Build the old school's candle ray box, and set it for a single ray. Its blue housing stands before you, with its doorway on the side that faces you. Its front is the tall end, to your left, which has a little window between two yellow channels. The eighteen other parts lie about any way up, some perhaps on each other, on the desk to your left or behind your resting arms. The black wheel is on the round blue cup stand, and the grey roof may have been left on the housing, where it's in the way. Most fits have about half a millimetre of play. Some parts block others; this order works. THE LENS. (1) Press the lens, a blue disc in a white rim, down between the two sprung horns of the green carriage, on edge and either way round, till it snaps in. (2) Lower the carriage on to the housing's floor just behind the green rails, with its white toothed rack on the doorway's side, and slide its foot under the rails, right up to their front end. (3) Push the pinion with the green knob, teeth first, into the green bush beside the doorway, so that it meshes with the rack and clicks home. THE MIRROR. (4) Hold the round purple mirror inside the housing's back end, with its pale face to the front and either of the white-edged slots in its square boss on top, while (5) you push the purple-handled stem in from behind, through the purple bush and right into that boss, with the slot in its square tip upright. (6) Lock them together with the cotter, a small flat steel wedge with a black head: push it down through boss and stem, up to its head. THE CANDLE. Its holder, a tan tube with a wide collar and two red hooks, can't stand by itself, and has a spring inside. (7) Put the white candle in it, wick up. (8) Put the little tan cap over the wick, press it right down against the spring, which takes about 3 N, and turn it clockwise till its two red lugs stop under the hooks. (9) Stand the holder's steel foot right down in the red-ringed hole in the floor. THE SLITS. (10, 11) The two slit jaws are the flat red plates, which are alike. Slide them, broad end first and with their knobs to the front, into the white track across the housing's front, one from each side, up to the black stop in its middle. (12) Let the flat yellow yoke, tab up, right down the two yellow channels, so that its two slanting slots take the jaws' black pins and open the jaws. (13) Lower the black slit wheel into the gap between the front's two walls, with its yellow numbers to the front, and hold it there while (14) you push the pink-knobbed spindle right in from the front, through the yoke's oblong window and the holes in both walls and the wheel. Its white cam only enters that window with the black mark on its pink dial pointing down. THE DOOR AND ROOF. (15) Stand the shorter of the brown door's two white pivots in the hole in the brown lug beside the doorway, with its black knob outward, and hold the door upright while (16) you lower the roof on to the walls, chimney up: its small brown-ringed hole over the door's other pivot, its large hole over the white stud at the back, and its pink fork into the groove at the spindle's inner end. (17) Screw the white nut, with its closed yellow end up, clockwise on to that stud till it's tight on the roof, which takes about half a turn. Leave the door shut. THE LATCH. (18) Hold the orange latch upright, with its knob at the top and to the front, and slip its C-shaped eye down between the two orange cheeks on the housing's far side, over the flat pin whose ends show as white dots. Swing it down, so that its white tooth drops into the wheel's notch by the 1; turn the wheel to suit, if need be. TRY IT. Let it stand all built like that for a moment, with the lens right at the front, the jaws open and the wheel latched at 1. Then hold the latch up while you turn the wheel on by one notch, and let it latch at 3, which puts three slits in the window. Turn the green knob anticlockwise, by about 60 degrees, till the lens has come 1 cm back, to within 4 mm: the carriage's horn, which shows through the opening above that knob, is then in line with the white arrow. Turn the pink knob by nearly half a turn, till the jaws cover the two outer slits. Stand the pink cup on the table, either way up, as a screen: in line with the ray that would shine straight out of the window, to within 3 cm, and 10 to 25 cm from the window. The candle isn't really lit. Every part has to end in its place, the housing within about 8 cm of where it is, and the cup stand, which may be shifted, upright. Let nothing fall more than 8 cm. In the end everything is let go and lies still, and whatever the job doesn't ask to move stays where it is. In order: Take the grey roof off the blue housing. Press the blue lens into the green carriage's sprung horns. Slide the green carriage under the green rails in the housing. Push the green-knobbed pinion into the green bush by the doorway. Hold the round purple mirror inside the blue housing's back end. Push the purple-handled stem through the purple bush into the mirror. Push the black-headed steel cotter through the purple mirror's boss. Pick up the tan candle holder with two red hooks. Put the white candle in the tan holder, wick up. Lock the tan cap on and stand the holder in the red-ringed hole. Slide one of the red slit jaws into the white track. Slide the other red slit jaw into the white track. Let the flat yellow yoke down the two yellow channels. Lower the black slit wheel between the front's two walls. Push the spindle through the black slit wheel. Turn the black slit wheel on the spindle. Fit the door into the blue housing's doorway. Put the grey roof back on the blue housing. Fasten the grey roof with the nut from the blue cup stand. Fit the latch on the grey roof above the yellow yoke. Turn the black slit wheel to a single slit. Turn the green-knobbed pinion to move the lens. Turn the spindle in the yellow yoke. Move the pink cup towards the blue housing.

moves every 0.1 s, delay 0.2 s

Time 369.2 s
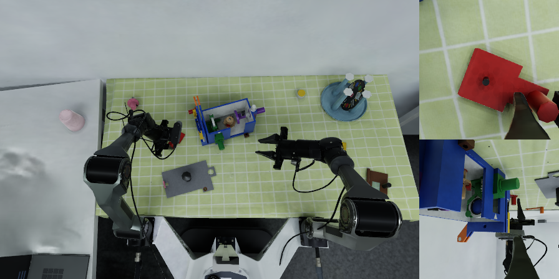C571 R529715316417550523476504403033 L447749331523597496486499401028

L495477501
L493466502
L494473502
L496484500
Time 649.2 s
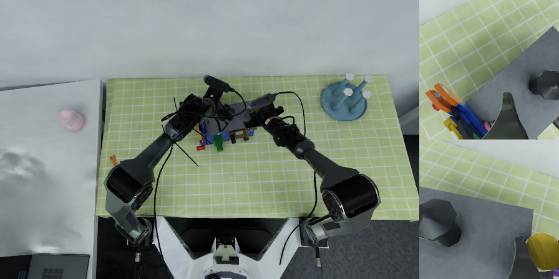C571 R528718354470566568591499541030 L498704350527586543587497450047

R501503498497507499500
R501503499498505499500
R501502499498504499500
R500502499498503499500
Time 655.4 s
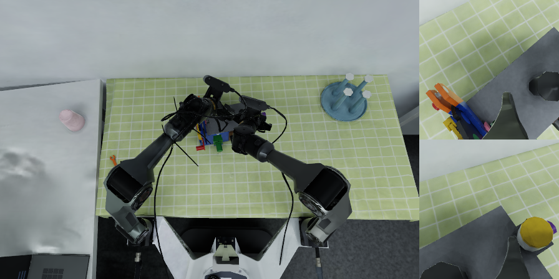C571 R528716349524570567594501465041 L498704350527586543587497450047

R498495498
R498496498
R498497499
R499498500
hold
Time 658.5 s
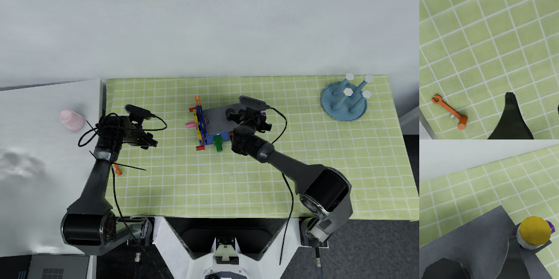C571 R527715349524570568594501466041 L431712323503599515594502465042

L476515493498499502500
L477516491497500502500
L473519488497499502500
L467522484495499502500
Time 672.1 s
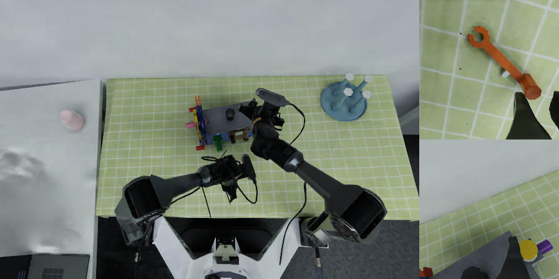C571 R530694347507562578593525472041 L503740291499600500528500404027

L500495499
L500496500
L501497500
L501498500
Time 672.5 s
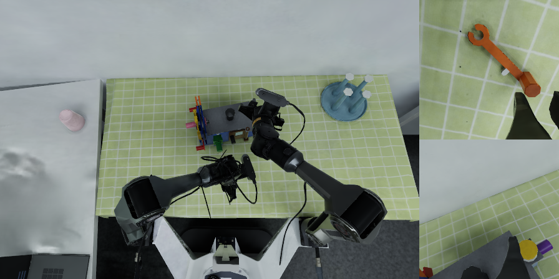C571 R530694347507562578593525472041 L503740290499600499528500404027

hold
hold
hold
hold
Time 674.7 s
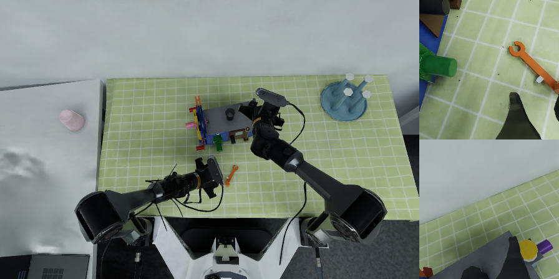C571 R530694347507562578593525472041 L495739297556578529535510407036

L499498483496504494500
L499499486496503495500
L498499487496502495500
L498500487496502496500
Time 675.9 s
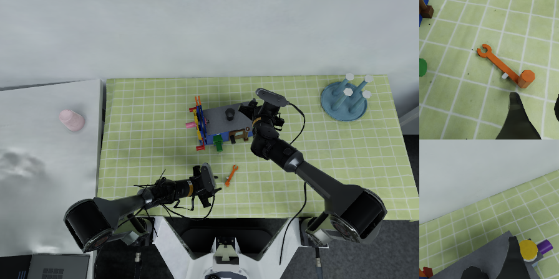C571 R530694347507562578593525472041 L495736289567572520528501404036

L499502497
L500501498
hold
hold
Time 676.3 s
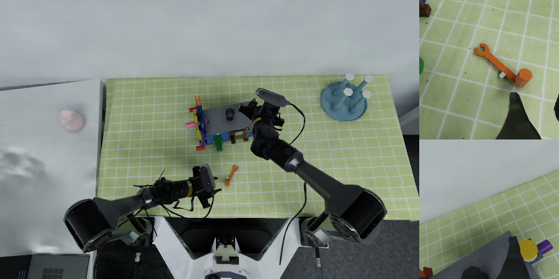C571 R530694347507562578593525472041 L494736288568571519528500404036

hold
L504504501
L507507502
L510510504
L513510504502500499500
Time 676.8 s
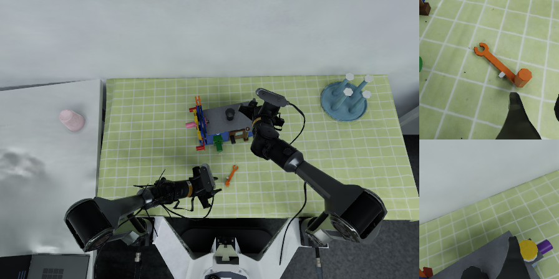C571 R530694347507562578593525472041 L495737288567571519529498404036

L516510506
L517509507503501498500
L515506507
L514504505
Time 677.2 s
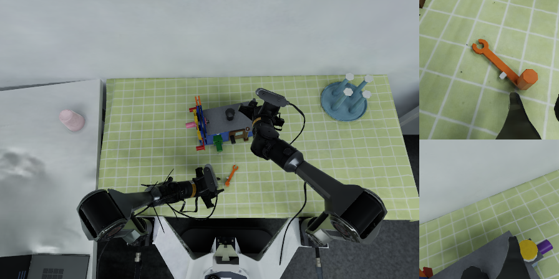C571 R530694347507562578593525472041 L497742289567572519530498405036

L513504504
L512504504
L511503504
L509501503
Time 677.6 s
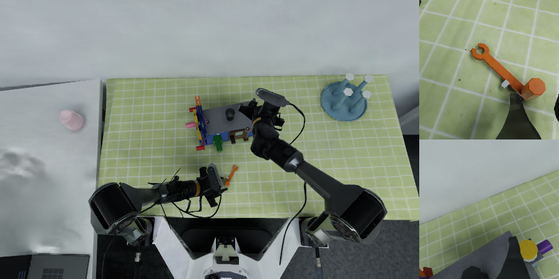C571 R530694347507562578593525472041 L500745290567571519530498404036

L510502503
L510503503
L509501503
L507499502
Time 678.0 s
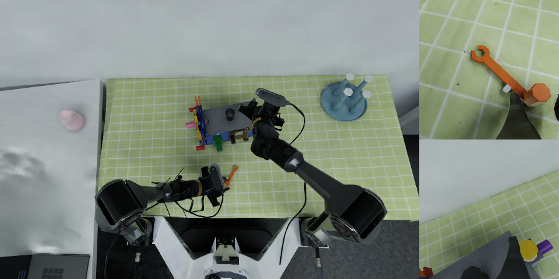C571 R530694347507562578593525472041 L502746290567571519530498404036

L506498502
L505498501
L505498501
L505498501
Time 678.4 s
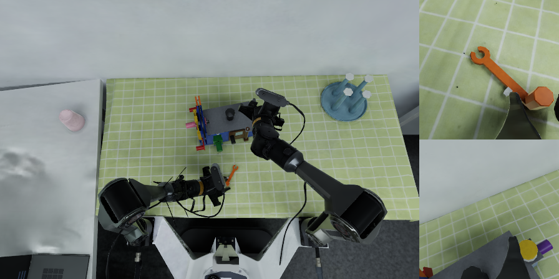C571 R530694347507562578593525472041 L503747290567571519530498404036

L504498501
L503499501
hold
hold
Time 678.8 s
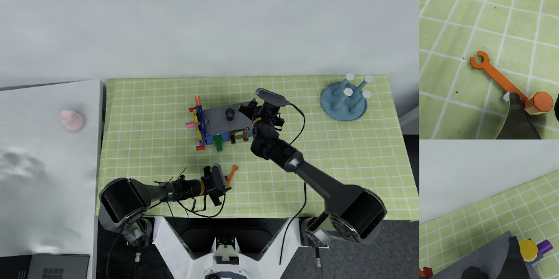C571 R530694347507562578593525472041 L504746291568571520529499404036

hold
hold
L500500500500500500471
L500500500500500500471
L500500500500500500486
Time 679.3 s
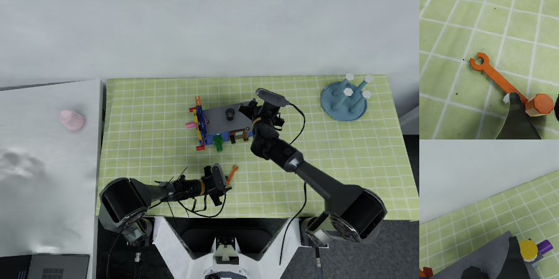C571 R530694347507562578593525472041 L504746291568571520528499404029

L500500500500500500492
L500500500500500500492
L500500500500500500492
hold
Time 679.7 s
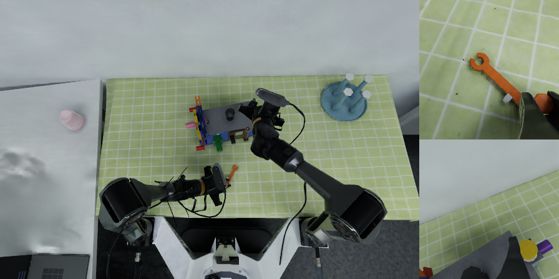C571 R530694347507562578593525472041 L504746291568571520528499404015

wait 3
R494503498495502504500
R488507497490503508500
R480509496486504512500
R475509495484504514500
R471509493483503516500
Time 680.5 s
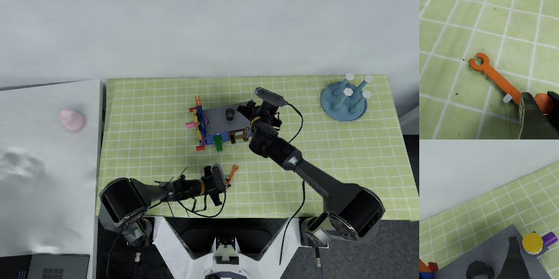C571 R528695347504567574591529469041 L504746291568571520528499404015

R468509492482502516500
R466508492482502517500
R466508492482502517500
R467508491482502517500
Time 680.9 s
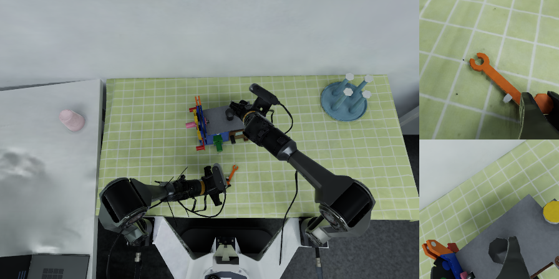C571 R518699345493580560583537459041 L504746291568571520528499404015

R467509491482502516500
R467508491482502517500
R466507491482502517500
R466504492482501517500
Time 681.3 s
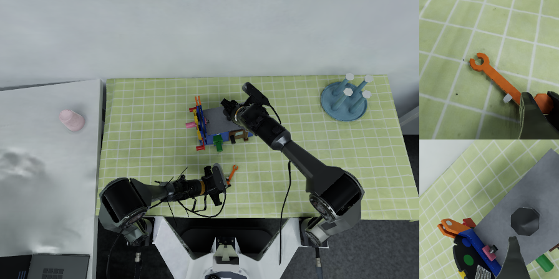C571 R508703342479588543574543448041 L504746291568571520528499404015

R465502493482501518500
R476500495488501512500 L499492500
R487498497494500507500 L499484500
R495497499 L499480499
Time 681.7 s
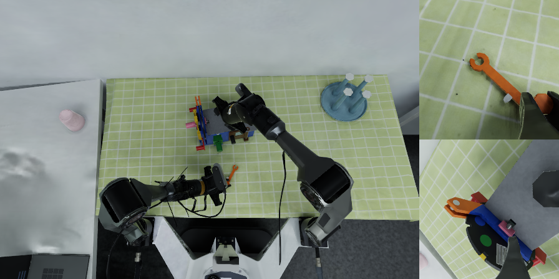C571 R497706340463589526564545438041 L504746291568570520528499404015

R497496500 L499479499499500500490
R498496501 L500476500497498498490
R498496501 L501472500495497495490
R498497500 L499467503491495491490
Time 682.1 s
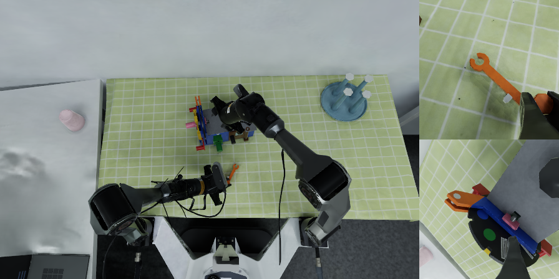C571 R496706339460589523563545436041 L504740290569570519528498404016

L497465504488493489490
L495466502485492487490
L495467499484493486490
L496477499489496490490
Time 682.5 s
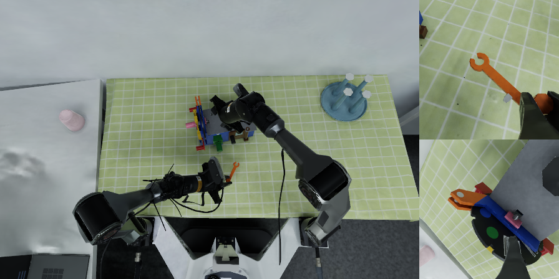C571 R495705339459588523562546436041 L505731291574565516533485407016

L495481497489497491490
L494483497489497492490
L494483496488496492490
L495489497492497495490
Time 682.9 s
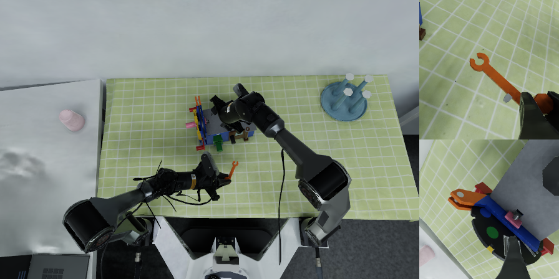C571 R495705339459588523562546436041 L504723290581558511535468412016

L495491497493498496490
L494492497493499496490
L494492496492498496490
L494492496493498496490
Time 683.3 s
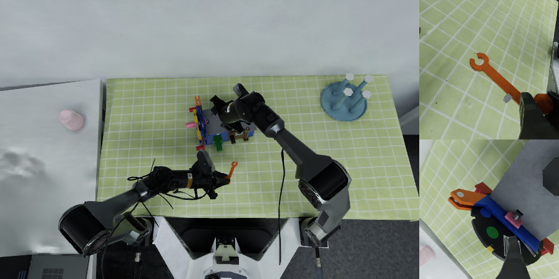C571 R495705339459588523562546436041 L503719290584553508535457417016

L494492496493498496490
L494494496494499497490
L495497497496499498490
L496499497
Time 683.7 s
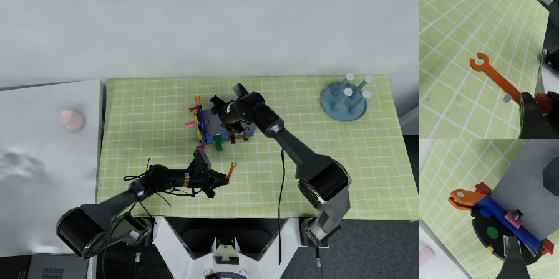C571 R495705339459588523562546436041 L502716289587550506535449421016

L496500498
L496500499
L497500499
L497501499
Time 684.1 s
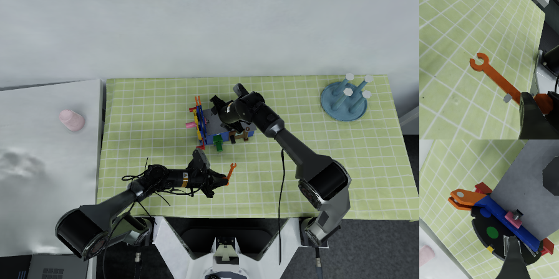C571 R495705339459588523562546436041 L502715289587549505534446423016

L497501499
hold
hold
hold
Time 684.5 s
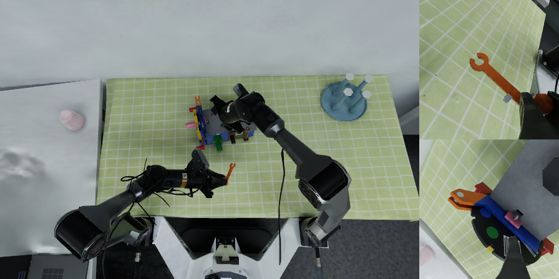C571 R495705339459588523562546436041 L501715288587549505535446423016

hold
L497491503494497496490
L493482507489493492490
L491474517487488488490
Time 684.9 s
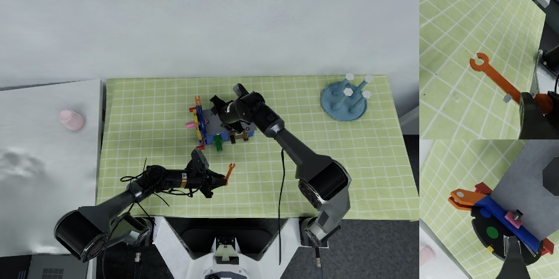C571 R495705339459588523562546436041 L500715288587549505535446424016

L490470525489485487490
L489468534494483487490
L489467541497480486490
L488467544500480487490
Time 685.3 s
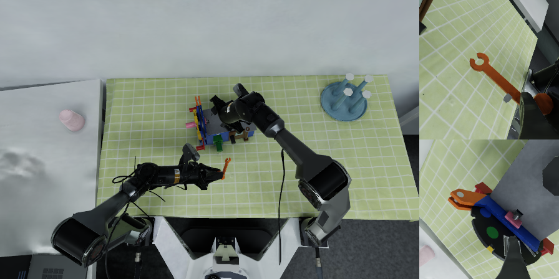C571 R495705339459588523562546436041 L497708294591540512538432437016

L487469544501481489490
L489475535502485492490
L487477535502485493490
L484477538503483493490
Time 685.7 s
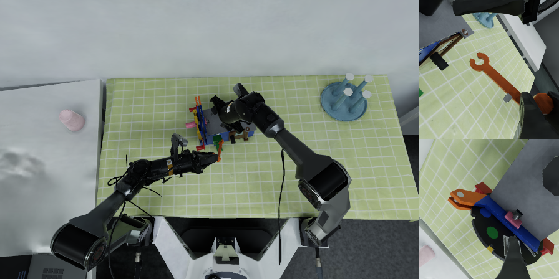C571 R495705339459588523562546436041 L493700306591529530541426446016

L486481532503486495490
L484481533503485495490
L481480535504483495490
L484483529504486497490
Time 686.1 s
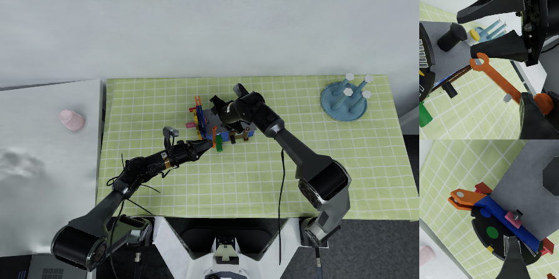C571 R495705339459588523562546436041 L490694316587522544543423453016

L481483530504485497490
L477482533503484497490
L479484529503486497490
L476483529503485497490
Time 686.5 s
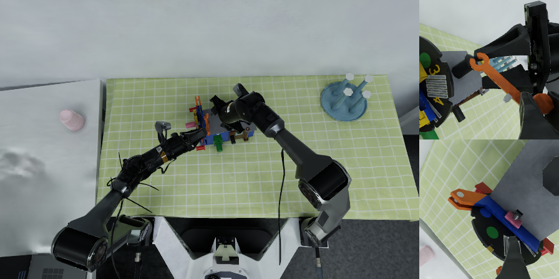C571 R495705339459588523562546436041 L484690325580517557546422458016

L473483530503483497490
L474485529502484497490
L471485529502483497490
L468485530501482497490
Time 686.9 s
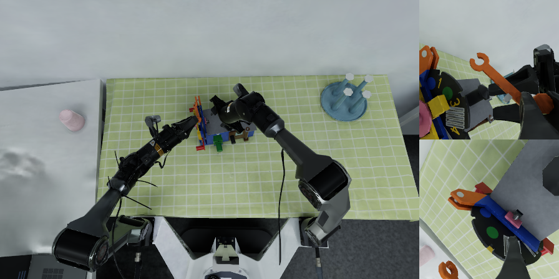C571 R495705339459588523562546436041 L477685334571513570549420465016

L471487526501484498490
L468489525500483497490
L465490525499482497490
L469492522499484497490
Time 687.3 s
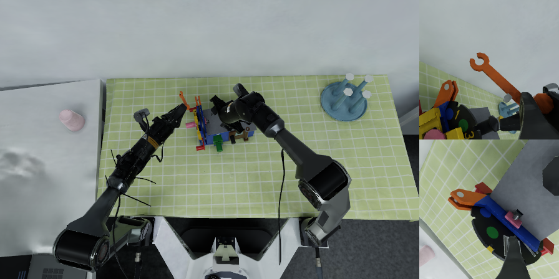C571 R495705339459588523562546436041 L468682342557509581551418473016

L467493521498483497490
L463495522496482497490
L469497518496485498490
L467500517495484497490
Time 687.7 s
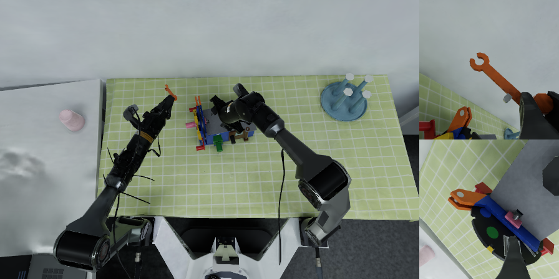C571 R495705339459588523562546436041 L458679348542509590551416484016

L463502517493483496490
L471502513494486497490
L470505512493486495490
L467507512491485494490
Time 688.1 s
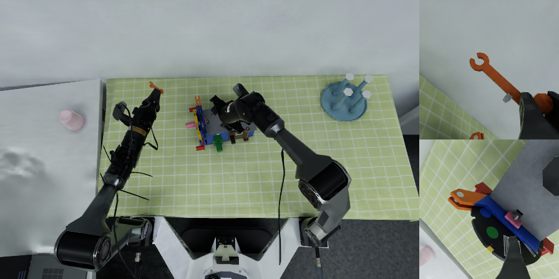C571 R495705339459588523562546436041 L447679353525512596549413498016

L465510511488484491490
L465512509486484490490
L472514506485487488490
L479515505485489486490
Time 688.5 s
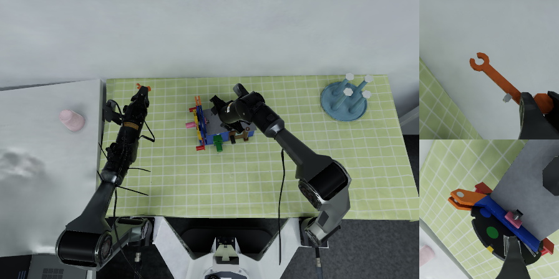C571 R495705339459588523562546436041 L436681356509520597540410515016

L489513504485493484490
L497512504486495482490
L507508504487498481490
L513506505488501479490
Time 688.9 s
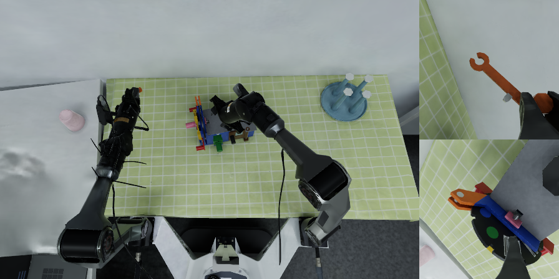C571 R495705339459588523562546436041 L429685357502535594522408534016

L521500506489504478490
L528495507491508479490
L536489508493511479490
L540486509495513479490
